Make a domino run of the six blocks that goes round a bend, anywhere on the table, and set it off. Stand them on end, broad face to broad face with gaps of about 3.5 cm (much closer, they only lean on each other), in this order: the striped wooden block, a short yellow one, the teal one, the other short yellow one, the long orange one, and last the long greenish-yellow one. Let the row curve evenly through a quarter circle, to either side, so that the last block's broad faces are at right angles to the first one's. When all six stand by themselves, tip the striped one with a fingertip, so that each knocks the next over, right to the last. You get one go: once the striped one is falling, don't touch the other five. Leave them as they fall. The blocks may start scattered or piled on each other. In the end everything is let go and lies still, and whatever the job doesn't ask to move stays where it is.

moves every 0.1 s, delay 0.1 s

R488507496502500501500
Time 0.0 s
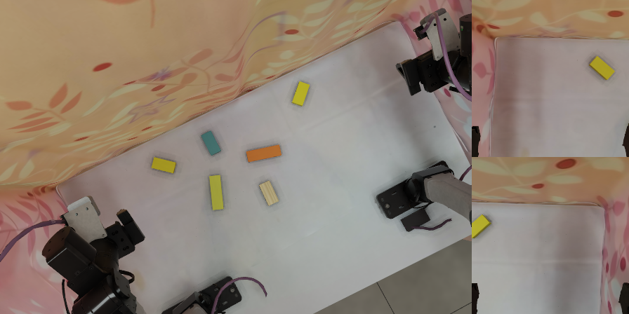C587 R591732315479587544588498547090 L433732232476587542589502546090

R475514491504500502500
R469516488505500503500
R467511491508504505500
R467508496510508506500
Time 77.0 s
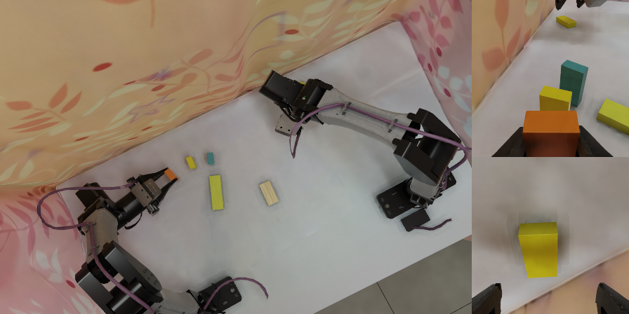C587 R539796308508595531406497535060 L459788257575524561563498423028

R505503497498498496500 L499495501503499498490
R504501498499499497500 L499497501
R502500499
hold
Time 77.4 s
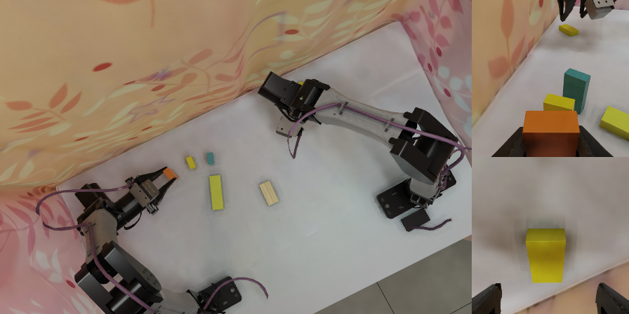C587 R540797307511595530406500534060 L459787258575521563564499423028

hold
hold
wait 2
R501502502 L503504502
R503504503 L506508504
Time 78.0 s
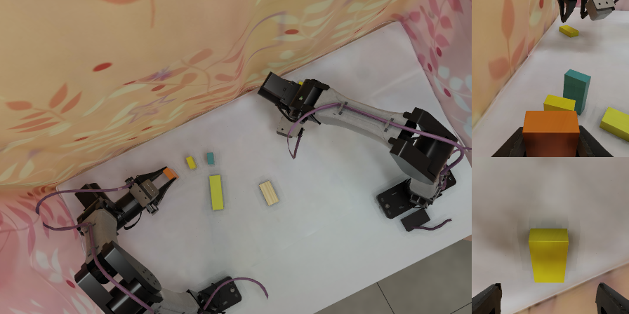C587 R540797307512595530406501534060 L459787258575521563564499423028

R503508505 L506512504
R503512507 L506514502
R502517505 L504510502
R503519504 L504508500
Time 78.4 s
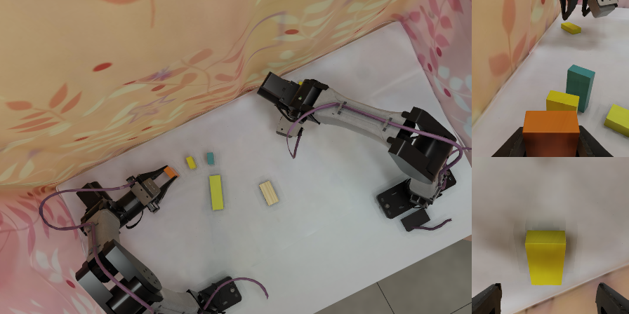C587 R539798307511595530405501533060 L459789259574521563565500424028

R504519503 L504505499
R504515503 L505504499
R504514503 L505503499
R505513502 L505503499
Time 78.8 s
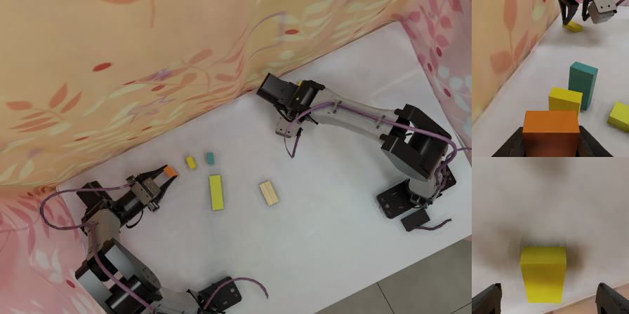C587 R539802308511595530405501532060 L459790259574521564565500424028

R506514501 L504503499
R507514501 L503502499
R506511502
R505509502
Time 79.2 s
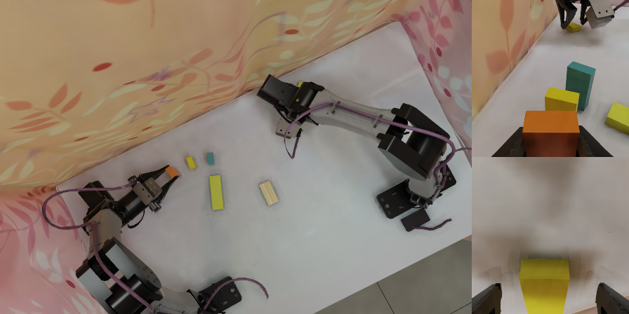C587 R540805307511595530405501532060 L460790259575521563565500424028

R504506502
R505506502
R506506501
R506506501
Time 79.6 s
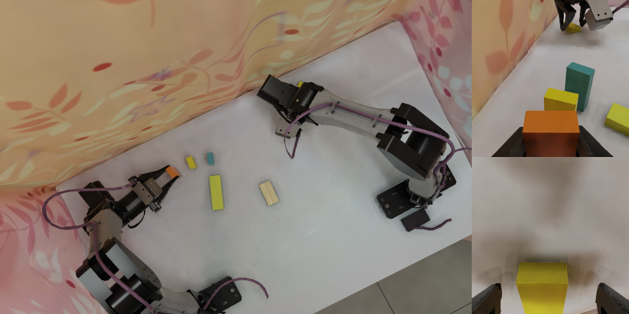C587 R540805308511595530405500532060 L460790259575520563565500424028

R505504501
R502502501
hold
hold
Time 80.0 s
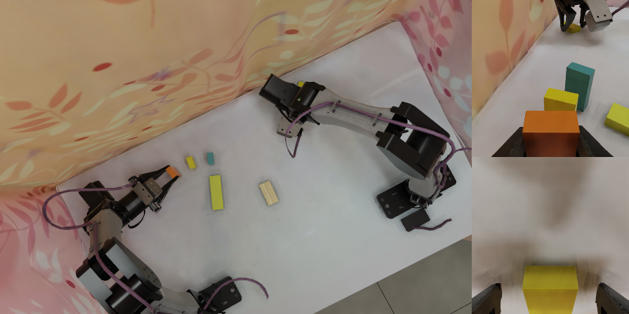C587 R541807308511595530406501533060 L460790259575520563565500424028

hold
hold
hold
R500500500500500500460 L500501500499500501533
R500500500500500500460 L500500499499500501533
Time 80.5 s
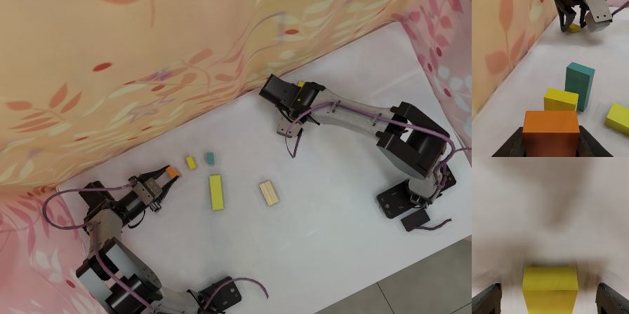C587 R541807308511595530406501533041 L460790259575520563565499424037

R500500500500500500475 L500499500499500501523
R501500499500500500488 L499497501
R501500499500500500489 L499493501
R500500499500500500489 L498490501
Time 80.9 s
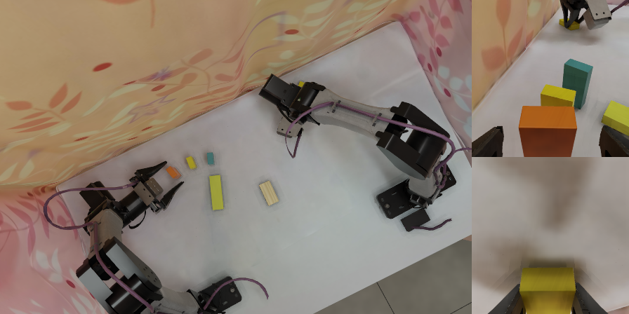C587 R541807308511595530406500533028 L460791258575522563565498424060

L499487501
L498483501
L497480502501500502500
L497479502500500503500
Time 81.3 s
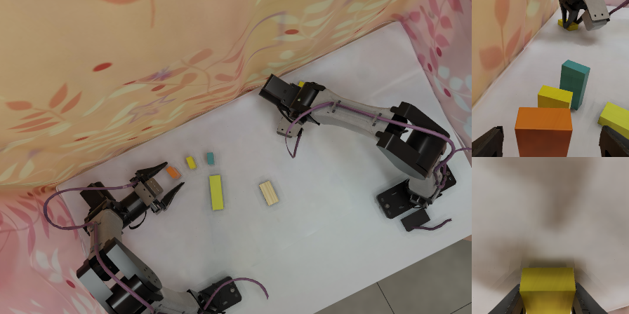C587 R541807308511595530406500533028 L461790258575522562564496424060

R494488494500503500490 L495479504500499505500
R489475488500506500490 L494480505500498506500
R489475489500506500490 L495483505501498505500
R485476488500512500490 L495486504501497505500
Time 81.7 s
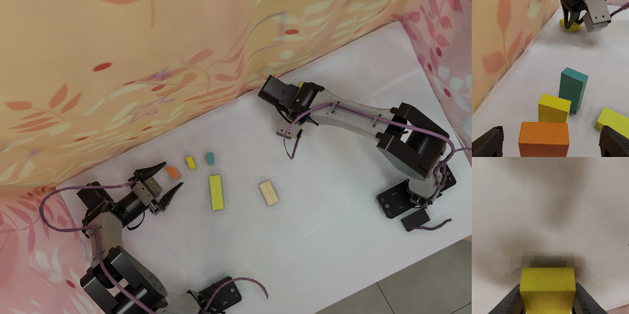C587 R539804306512595529407501536028 L460786258574526562565496424060

R488481486500520500490 L496488503501496504500
R486483483500526499490 L496487502501496505500
R486487478500529498490 L495486504502495505500
R486489474500531497490 L495486504502495506500
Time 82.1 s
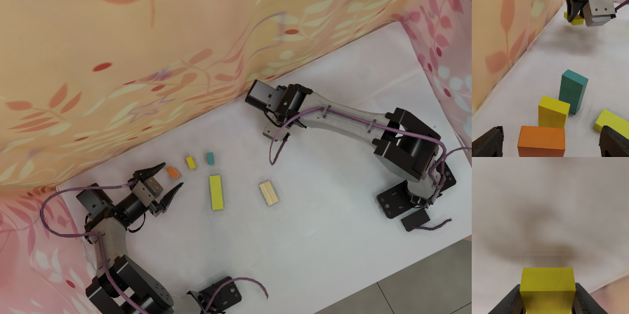C587 R533799302517595527415500553028 L461785258571528564568495427060

R486488472500532497490 L496487503501495505500
R485488470499533498490 L495487504502495506500
R484487468499533498490 L495487504502496506500
R479490467496531502490 L495487504502496506500
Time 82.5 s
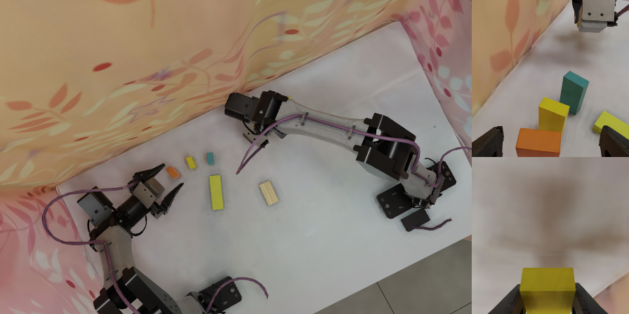C587 R526797295525594522433500575028 L461783257568532566571494430060

R474492466493530506490 L495487504502496506500
R476493469490526511490 L496487503501495505500
R478493472488523516490 L496487503501495505500
R478492476488520519490 L495487503502495505500
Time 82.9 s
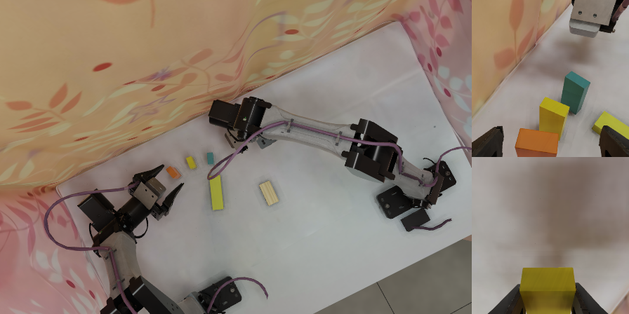C587 R519797287521597510454501589028 L461782256564535568574493433060

R472489479490518524490 L494487503502495506500
R465481483492517529490 L495487503502495506500
R460477485494517532490 L495487503502495506500
R459476487495517532490 L495487503502496506500
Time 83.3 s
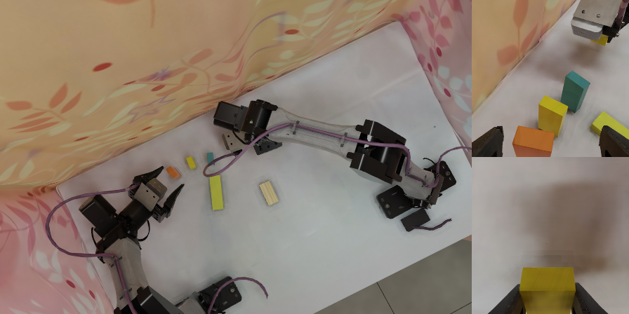C587 R516798281506600499468502595028 L461781256561538570577493437060

R459477488495517532490 L495488503502496506500
R460477488495517532490 L495488503502495506500
R460476488496517533490 L496488502501495506500
R458474488497516534490 L495487503502495506500
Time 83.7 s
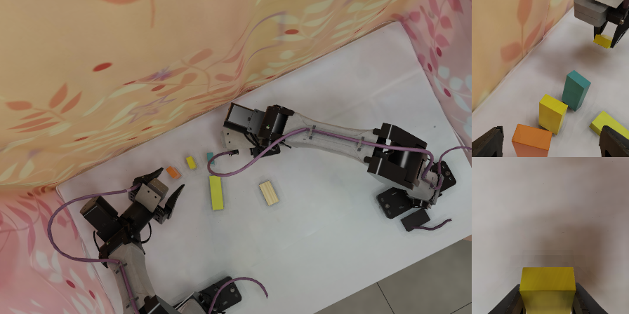C587 R512798278486599497482501598028 L461780255558541571579493439060

R457472489498516534490 L494487503502495506500
R457470490499516535490 L494488503502495506500
R457468492500516535490 L495488503502495506500
R458466493501516536490 L495488503502495506500
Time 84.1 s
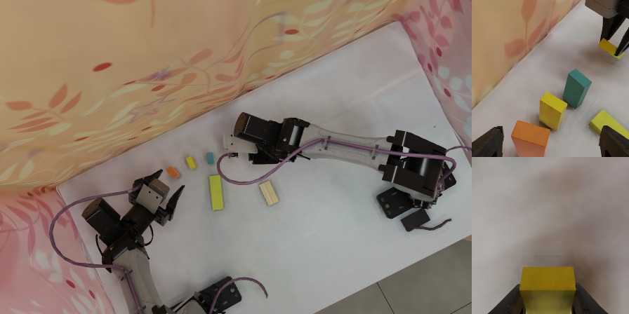C587 R508798274466594499498500600028 L461779254554544572582493443060

R458464495502516537490 L495488503502495506500
R460462497504517537490 L494488503502495506500
R460460499505517538490 L494487504502495506500
R460457499506515540490 L494488504502495506500
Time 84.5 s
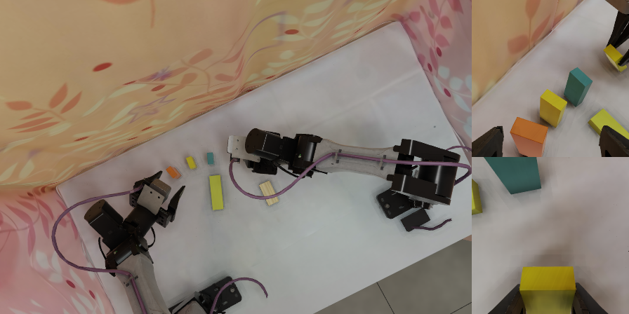C587 R504799270444583507513500599028 L461778254549548573585493447060

R461454500507513541490 L494488503502495506500
R463451499507510543490 L494488503502495505500
R465450498507507543490 L495488503502495505500
R470457498507504541490 L495488503502496505500
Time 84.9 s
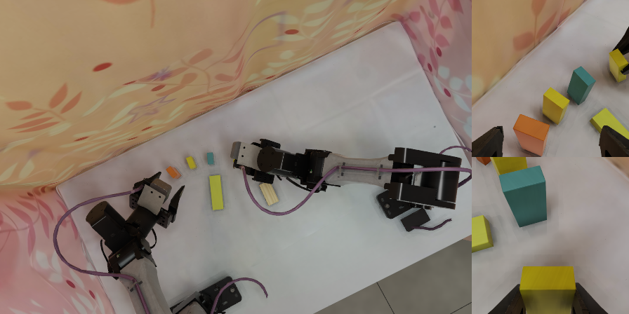C587 R501798267428568516521499598028 L461777253546550573587493451060

R474465498507502539490 L496488502502496505500
R479475499505502531490 L496488503503497505500
R482476499504501524490 L496488503503498505500
R483475499503501519490 L497489503504498504500
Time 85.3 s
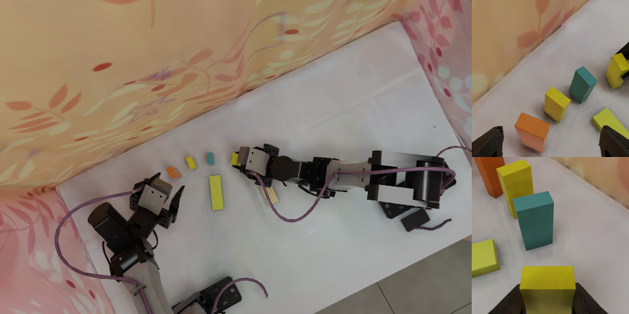C587 R498798266414547521523499597028 L461776253542553574588494453060

R486478499502501515490 L496489503504499504500
R488482498502501513490 L497488503505499504500
R490485498502500512490 L496488504505500504500
R491487498501500511490 L496488504505500504500
